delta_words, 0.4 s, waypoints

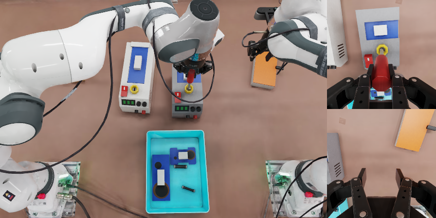R 353 773 463, 0 100 0, 100 0 0, 54. L 92 785 403, 2 100 2, 100 -1 -7, 27. Camera 1054, -1 95 32, 100 1 0

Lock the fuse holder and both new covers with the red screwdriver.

R right 0 tipaway 0 open 1 L right 1 down 4 away 1 tipaway 1 cw 21 close 26
